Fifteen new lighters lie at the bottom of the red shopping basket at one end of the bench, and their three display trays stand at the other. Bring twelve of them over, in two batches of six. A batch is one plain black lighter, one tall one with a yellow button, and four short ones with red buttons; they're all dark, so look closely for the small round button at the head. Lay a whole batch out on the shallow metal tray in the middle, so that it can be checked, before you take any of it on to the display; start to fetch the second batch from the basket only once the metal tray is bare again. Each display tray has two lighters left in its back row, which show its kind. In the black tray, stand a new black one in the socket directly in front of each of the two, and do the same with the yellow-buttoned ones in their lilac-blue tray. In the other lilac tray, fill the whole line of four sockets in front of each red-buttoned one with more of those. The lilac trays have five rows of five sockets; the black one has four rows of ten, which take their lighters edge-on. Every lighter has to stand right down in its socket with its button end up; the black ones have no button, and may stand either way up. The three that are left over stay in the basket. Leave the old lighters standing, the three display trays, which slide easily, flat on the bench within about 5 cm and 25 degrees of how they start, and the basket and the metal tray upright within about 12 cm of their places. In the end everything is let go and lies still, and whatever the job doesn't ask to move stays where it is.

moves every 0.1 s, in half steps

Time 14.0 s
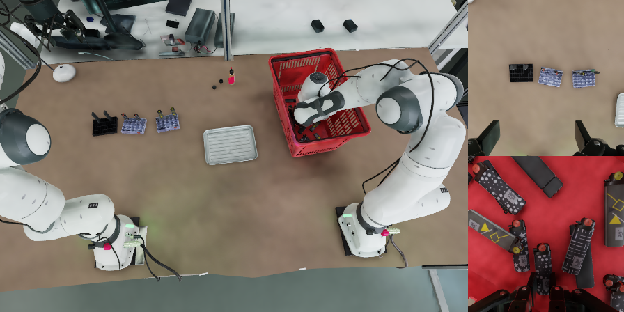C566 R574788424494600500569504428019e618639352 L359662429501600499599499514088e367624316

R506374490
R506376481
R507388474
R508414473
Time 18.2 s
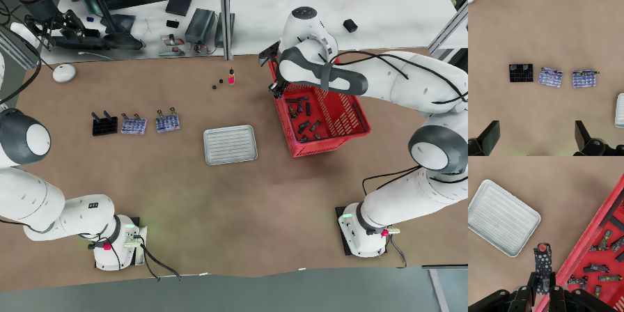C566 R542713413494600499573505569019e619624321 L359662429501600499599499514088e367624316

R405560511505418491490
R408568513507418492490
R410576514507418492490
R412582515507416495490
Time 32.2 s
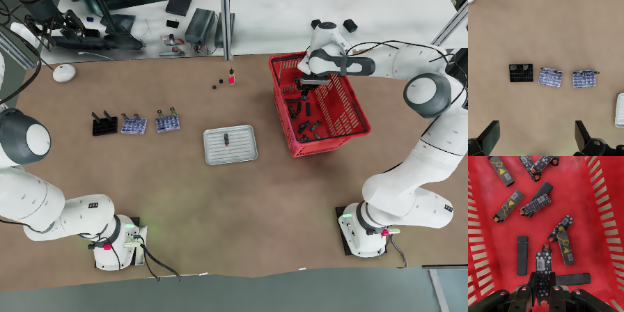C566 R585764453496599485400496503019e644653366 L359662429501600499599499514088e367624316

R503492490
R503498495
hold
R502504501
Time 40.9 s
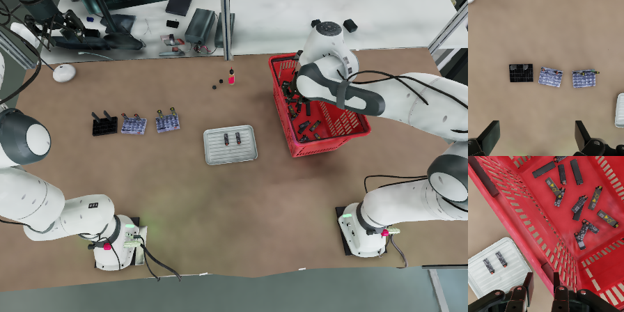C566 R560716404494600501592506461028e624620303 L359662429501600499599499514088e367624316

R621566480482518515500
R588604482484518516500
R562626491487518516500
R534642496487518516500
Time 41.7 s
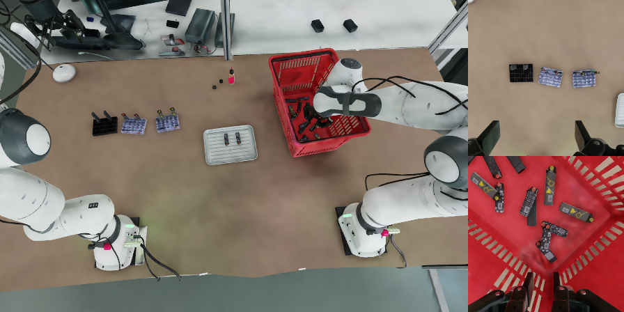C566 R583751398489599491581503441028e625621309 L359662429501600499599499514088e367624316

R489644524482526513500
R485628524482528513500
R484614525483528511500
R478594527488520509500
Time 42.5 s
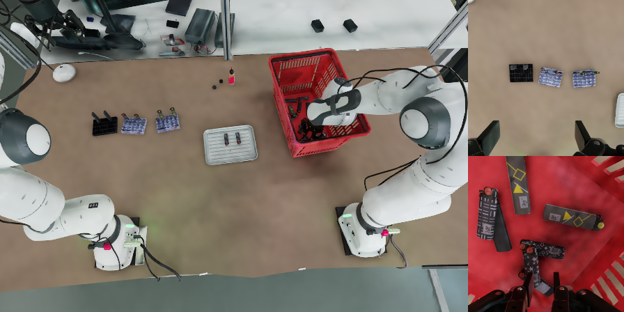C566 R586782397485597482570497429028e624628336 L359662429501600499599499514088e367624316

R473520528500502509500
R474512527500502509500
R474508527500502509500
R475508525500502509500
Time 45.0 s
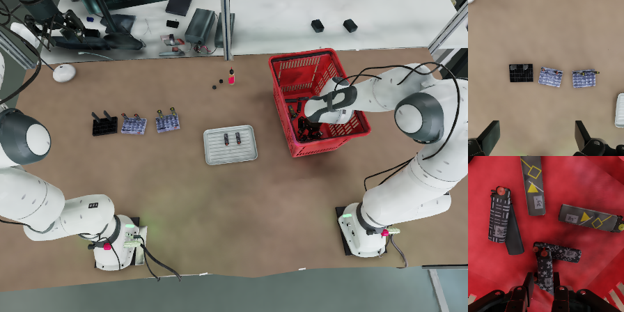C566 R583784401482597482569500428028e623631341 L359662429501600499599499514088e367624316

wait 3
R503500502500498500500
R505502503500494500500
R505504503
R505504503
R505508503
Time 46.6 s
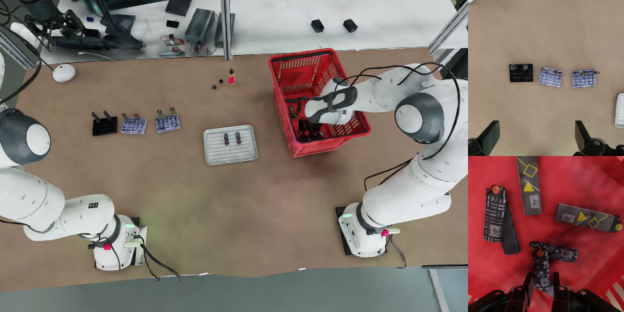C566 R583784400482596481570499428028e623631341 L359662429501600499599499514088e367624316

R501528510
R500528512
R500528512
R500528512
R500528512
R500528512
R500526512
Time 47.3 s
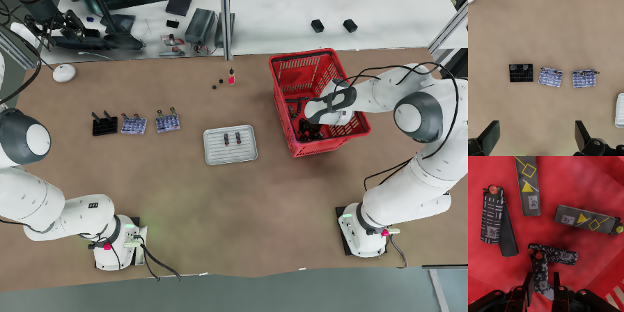C566 R584786400482597481571499429028e623631342 L359662429501600499599499514088e367624316

R499518513
R499510511
R501506507500500500472
R502502505500500500472
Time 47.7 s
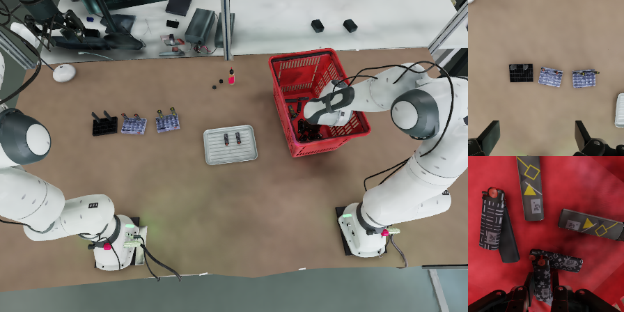C566 R584788401482596481571500429022e623633344 L359662429501600499599499514088e367624316

R501496503500500500474
R501494503500498500480
R502456501500498500480
R502416501500500500480
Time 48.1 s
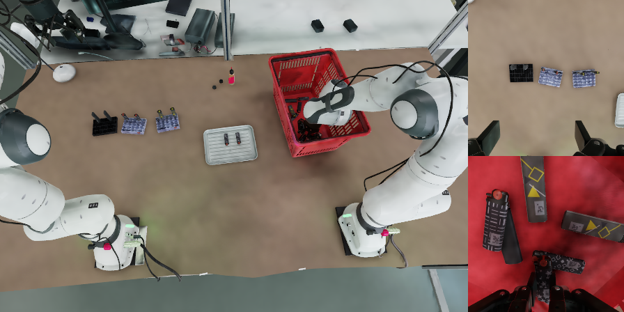C566 R583788402482597481571500430019e623632344 L359662429501600499599499514088e367624316

R502388497
R505368491
R509372484
R509386480
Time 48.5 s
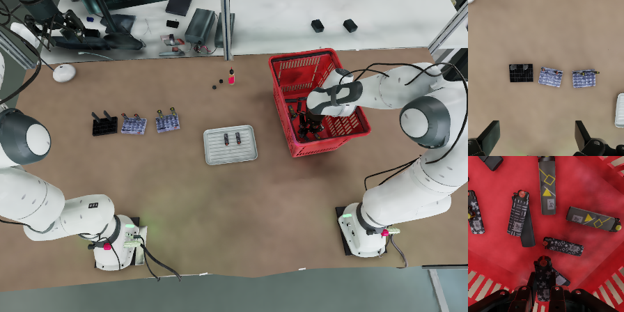C566 R583774404480596482572501431019e624628336 L359662429501600499599499514088e367624316

R508412477
R509432475497504496490
R510454474497506496490
R510468474497506496490
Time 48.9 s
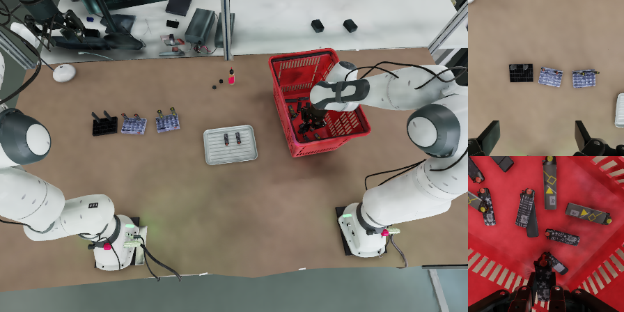C566 R582766404480596482573502432019e625625329 L359662429501600499599499514088e367624316

R509476475497506496490
R509480475497506496490
R509480475497506496490
R509480475497506496490
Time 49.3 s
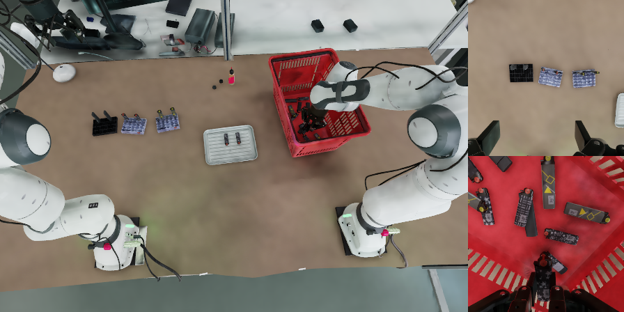C566 R583766403480596481572501431019e625625329 L359662429501600499599499514088e367624316

R509478480497506496490
R506480485
R505486491
R502494497
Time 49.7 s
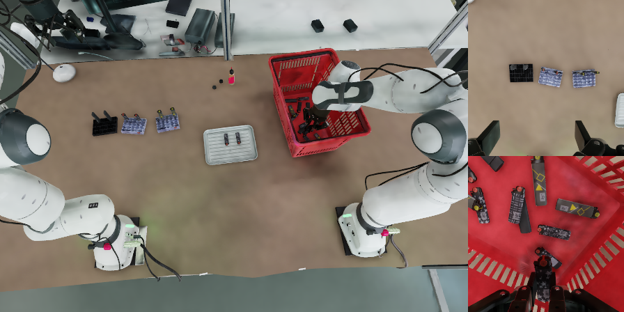C566 R584763401481596481571500429019e625624325 L359662429501600499599499514088e367624316

hold
R496506503
R495506504
R497506505
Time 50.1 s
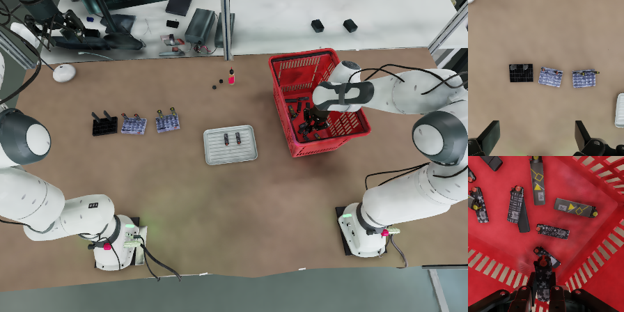C566 R584763400482597481571500429019e625623324 L359662429501600499599499514088e367624316

R497506505
R497506505
R497506505
R497506505
R497506505
R491472504507474504490
R484436505514450508490
R476404503521428512490
R474378497524418511490
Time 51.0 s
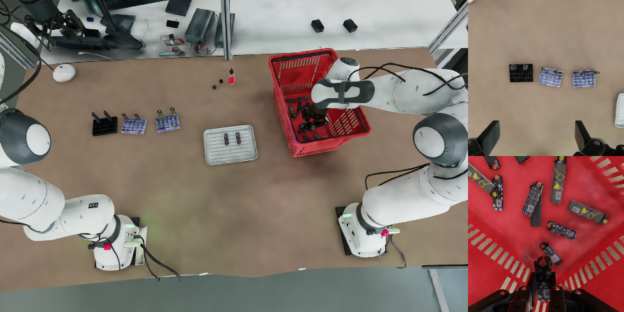C566 R581757402483597482585506447019e625623321 L359662429501600499599499514088e367624316

R475366491526414510490
R472364484526414510490
R465368481526412510490
R462374479525412509490
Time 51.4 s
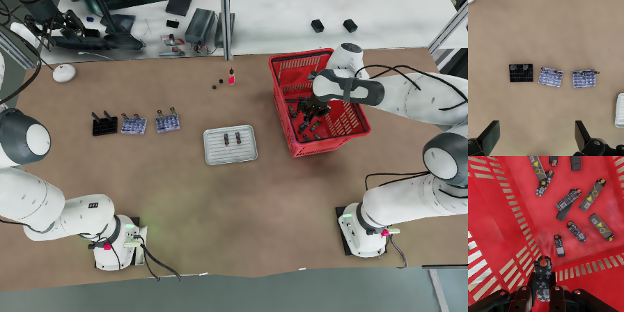C566 R577740402485598487598514488019e626621310 L359662429501600499599499514088e367624316

R454382479525410509490
R449386481524410506490
R439394482522410505490
R430400482522410505490
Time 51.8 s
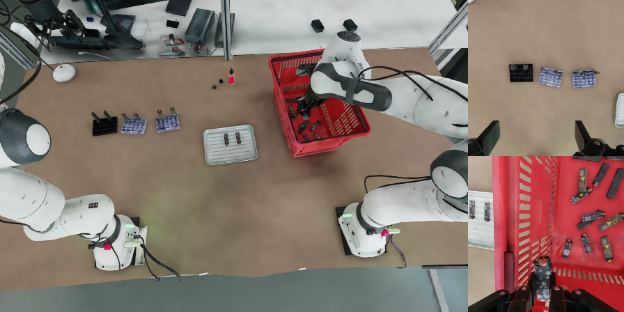C566 R568725400487599493594515532019e626620302 L359662429501600499599499514088e367624316

R418414480520410504490
R409426479520410504490
R399446476519410503490
R394464478520408502490
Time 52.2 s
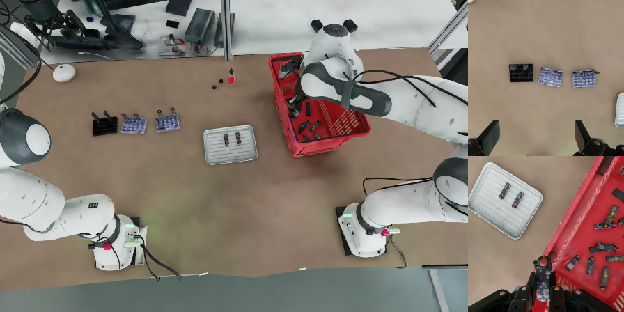C566 R557716399488599497575511566019e626620301 L359662429501600499599499514088e367624316

R390486480518408501490
R385506484516408500490
R383526492516408500490
R382540499516408500490
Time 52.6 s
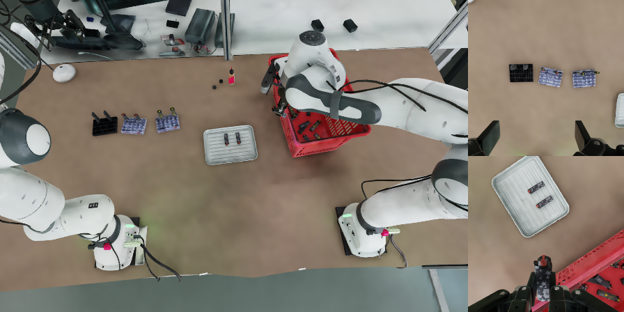C566 R542715394490600502539502592019e624620303 L359662429501600499599499514088e367624316

R388554500515408497490
R393564500515410497490
R398572498514410496490
R402578499514410496490
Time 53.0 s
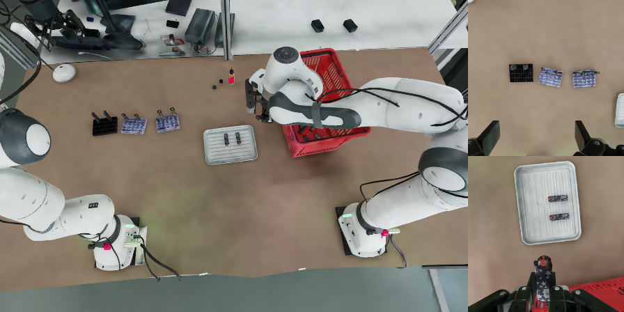C566 R526725393493599507490492599019e618622313 L359662429501600499599499514088e367624316

R411584499513408493490
R416588499513408493490
R423592499513408493490
R428596499511410492490
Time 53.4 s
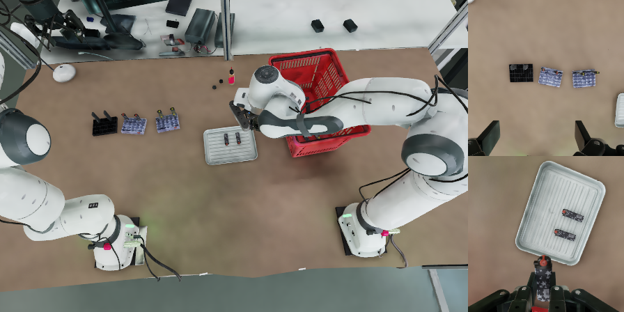C566 R516739392494599511447487584019e611626323 L359662429501600499599499514088e367624316

R431598496512410491490
R433600497511410488490
R431600496511410488490
R431602496510410487490
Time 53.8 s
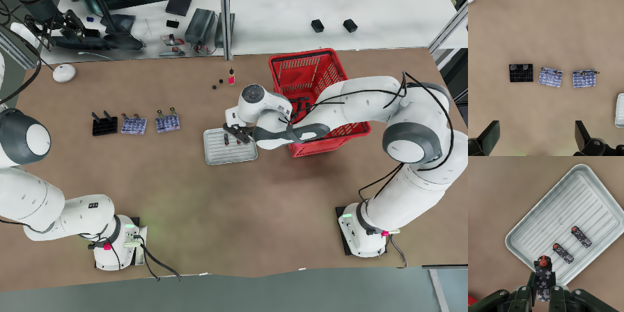C566 R509754391496599516416488553019e604632332 L359662429501600499599499514088e367624316

R434598495510410487490
R436596496510410485490
R444590499510412483490
R448586499510412483490
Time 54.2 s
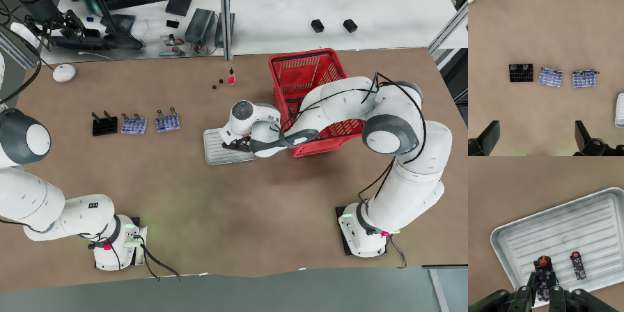C566 R502768390497598520401495511019e597639341 L359662429501600499599499514088e367624316

R459590500507434488490
R465594501504458493490
R476590503502476497490
R482584504501486498490
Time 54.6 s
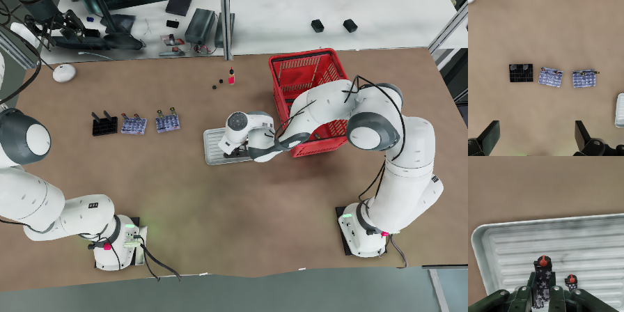C566 R499781389497598521400499491019e592647346 L359662429501600499599499514088e367624316

R484566505500490500490
R485550506502494501490
R488528505
R489514503
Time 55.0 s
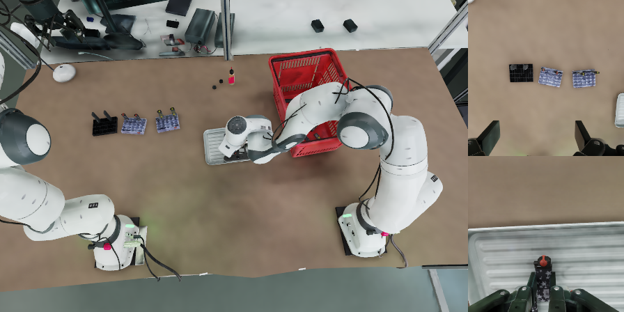C566 R499789390497598520401499489019e589652349 L359662429501600499599499514088e367624316

R490504501
R490500501
R493502501
R494502499
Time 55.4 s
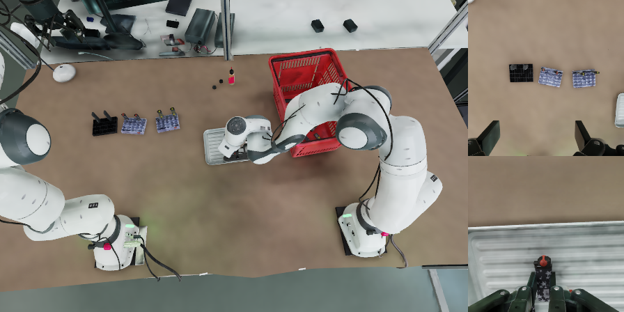C566 R498789390496598521401499488019e588652348 L359662429501600499599499514088e367624316

hold
hold
hold
hold
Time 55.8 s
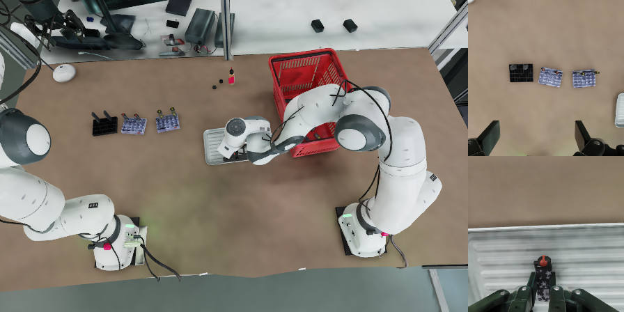C566 R497789390496598522401499488019e587652348 L359662429501600499599499514088e367624316

hold
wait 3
R502500501498500499514
R502498501498500499510
R502498501498500499510
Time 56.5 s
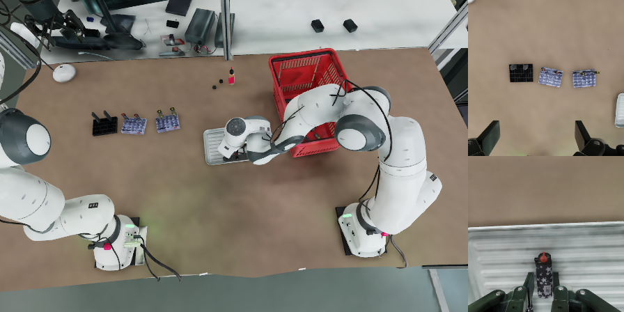C566 R497789390496598522401499488028e587652348 L359662429501600499599499514088e367624316

hold
R503484499
R504470497
R520422502497506501508
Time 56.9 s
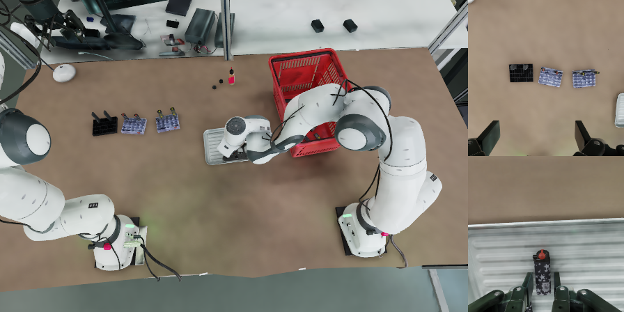C566 R496788391495597522401498488029e588651348 L359662429501600499599499514088e367624316

R539378508496512500508
R567342512493522501507
R588326510491528500500
R605324505491530500500
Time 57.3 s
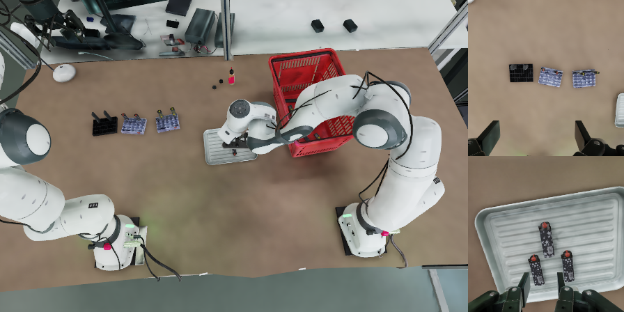C566 R499771396494598520400494499037e595644345 L359662429501600499599499514088e367624316

R610332499491530500500
R611340498491530500500
R611346498489532499500
R614352501489532499500
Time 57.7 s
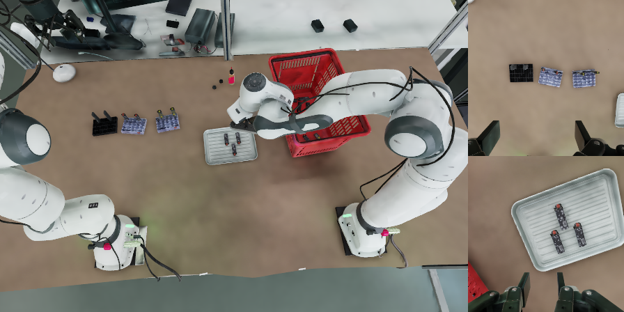C566 R513744400496599517402493520037e609630333 L359662429501600499599499514088e367624316

R614356504490532501500
R621366508490532501500
R627376511490532501500
R640394516490532501500
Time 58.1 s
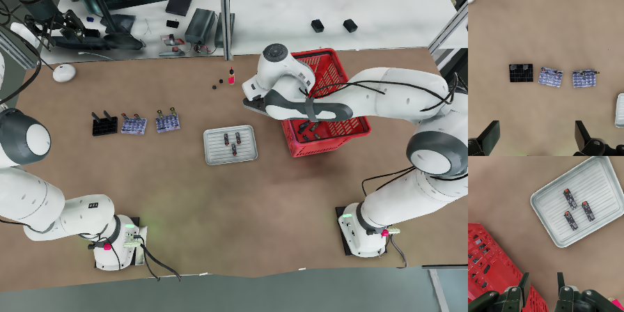C566 R529724406498599514408493539037e616624320 L359662429501600499599499514088e367624316

R648408522491532504500
R657438525491532504500
R661460527490532506500
R662492526488532505500
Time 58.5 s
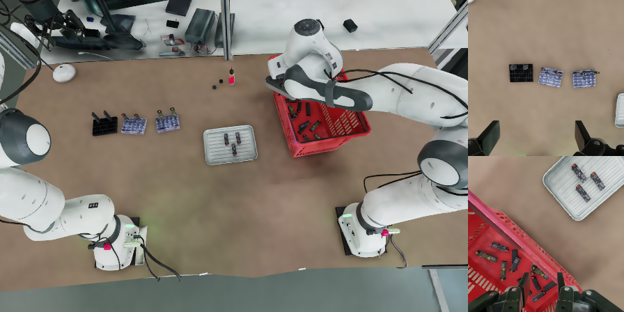C566 R552714414500599511417494556037e621621312 L359662429501600499599499514088e367624316

R657514525488532505500
R644550520490532506500
R630574517489532508500
R602606511491532509500
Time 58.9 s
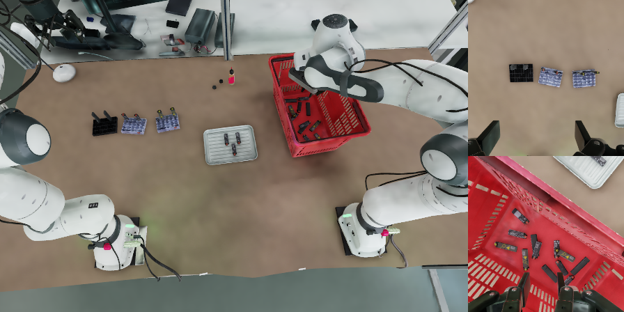C566 R576721421502600506429497570037e624621313 L359662429501600499599499514088e367624316

R578630509493532508500
R549652507492534507500
R531666506492538507500
R525670509493538505500
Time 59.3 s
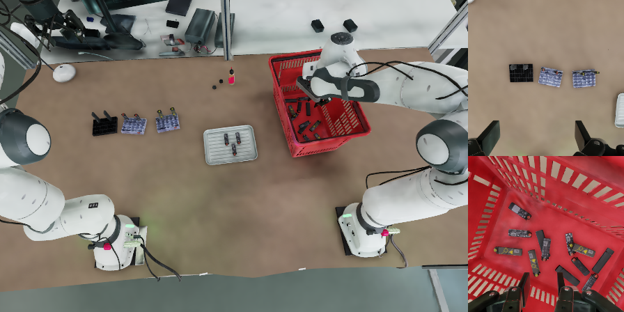C566 R586742422500600502442498582037e625623321 L359662429501600499599499514088e367624316

R525668512494536503500
R519656511495524502500
R511646509497514501500
R504626505500508500500
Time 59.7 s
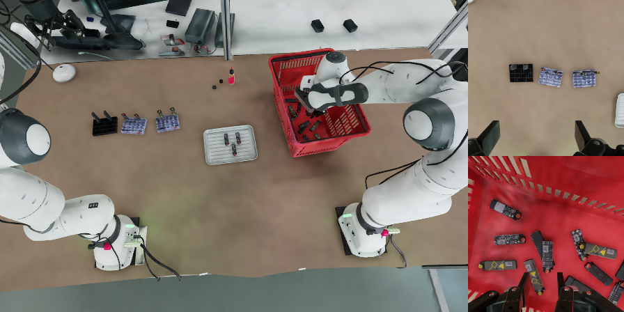C566 R589766423500600500453500588037e625628336 L359662429501600499599499514088e367624316

R501612503
R500592500
R498576499
R497558501
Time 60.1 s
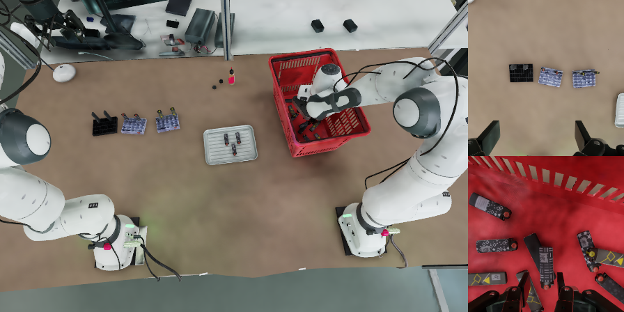C566 R589780423499600499454500589037e625633346 L359662429501600499599499514088e367624316

R497544501
R496526503
R495514504
R497506505
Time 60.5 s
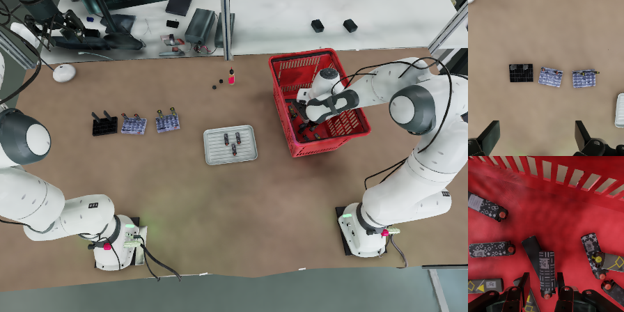C566 R589784423499600499454500589037e624635348 L359662429501600499599499514088e367624316

R497502505
R497502505
R498504503
R498504503
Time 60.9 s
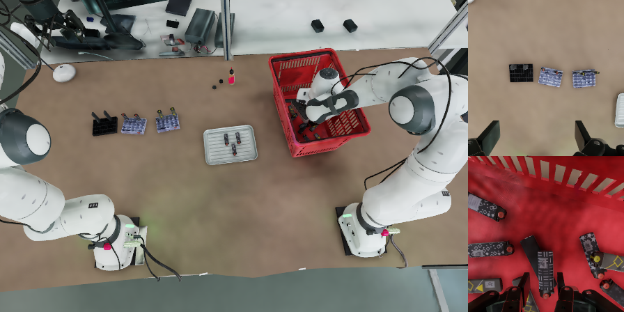C566 R589784423500600500454500589037e624635348 L359662429501600499599499514088e367624316

R499504502
hold
hold
hold
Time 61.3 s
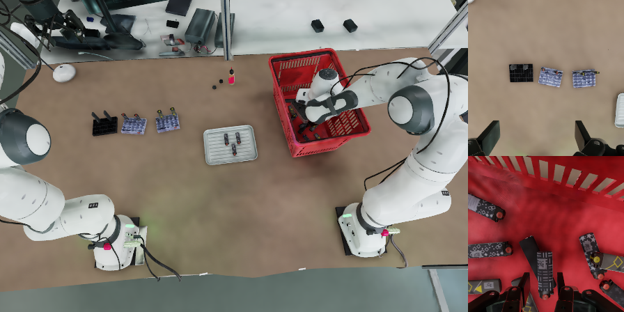C566 R589785423500600500454500589037e623635349 L359662429501600499599499514088e367624316

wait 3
R494500499
R488502498
R488506498
R489508499
R494510499
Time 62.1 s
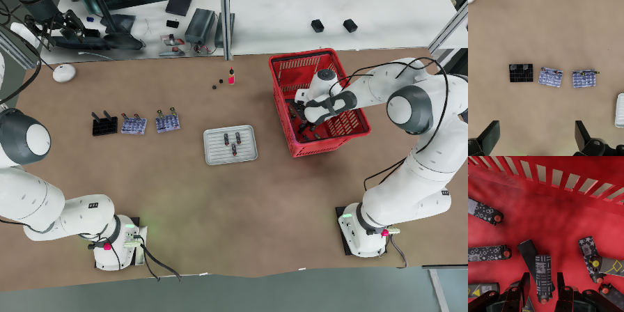C566 R588785423500600500454500589037e623636349 L359662429501600499599499514088e367624316

R497510501
R500510500
R500510500
R500510500
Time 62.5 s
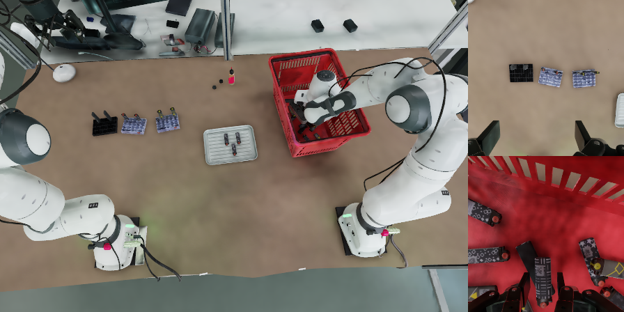C566 R587787423500600500454500589037e623637350 L359662429501600499599499514088e367624316

R500508500
R500508500
R500506500
R499504502
